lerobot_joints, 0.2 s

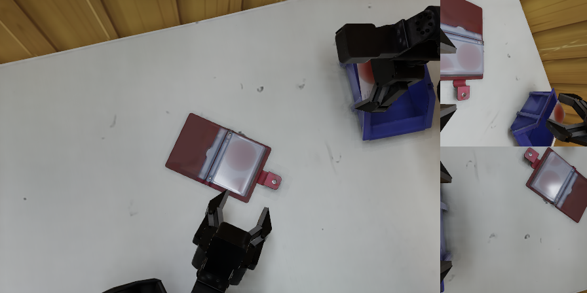R joints -16 -56 24 -100 8 24 76, 414 -325 106, 4 36 -93, 99 -11 0, 85. L joints -5 28 -68 -123 31 34 42, 258 -100 85, 67 -51 -54, -61 -79 0, 59. Camera 203 -48 954, 18 -4 -98, -23 -97 0
{"right_j1.pos": -16.1, "right_j2.pos": -56.3, "right_j3.pos": 24.0, "right_j4.pos": -99.7, "right_j5.pos": 8.3, "right_j6.pos": 24.2, "right_j7.pos": 75.7, "right_grip.pos": 79, "left_j1.pos": -5.2, "left_j2.pos": 28.2, "left_j3.pos": -68.1, "left_j4.pos": -123.0, "left_j5.pos": 31.4, "left_j6.pos": 33.5, "left_j7.pos": 41.7, "left_grip.pos": 56}

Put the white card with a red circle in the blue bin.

{"right_j1.pos": -17.5, "right_j2.pos": -56.8, "right_j3.pos": 24.1, "right_j4.pos": -96.4, "right_j5.pos": 8.2, "right_j6.pos": 20.5, "right_j7.pos": 76.9, "right_grip.pos": 70, "left_j1.pos": -5.0, "left_j2.pos": 28.4, "left_j3.pos": -67.9, "left_j4.pos": -124.4, "left_j5.pos": 31.6, "left_j6.pos": 33.9, "left_j7.pos": 42.4, "left_grip.pos": 56}
